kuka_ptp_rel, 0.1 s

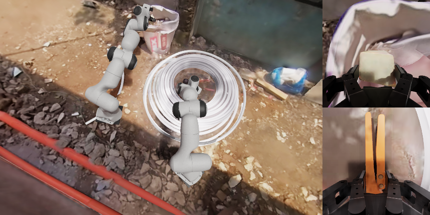R joints -37 60 -12 -90 20 148 56, 592 -59 38, 0 0 -100, -100 -8 0, 34. L joints 67 64 22 -48 -33 147 -26, 897 621 357, 61 12 -78, 20 -98 0, 64. Camera -160 -254 1614, 29 20 -93, 58 -81 0

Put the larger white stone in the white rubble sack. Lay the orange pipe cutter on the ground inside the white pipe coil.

R: PTP_REL {A1 -0.09, A2 0.00, A3 0.08, A4 0.03, A5 0.00, A6 0.00, A7 -0.01}
R: GRIP(0.4)
L: PTP_REL {A1 -0.01, A2 -0.05, A3 -0.01, A4 -0.10, A5 0.00, A6 0.03, A7 0.03}
L: GRIP(24.4)
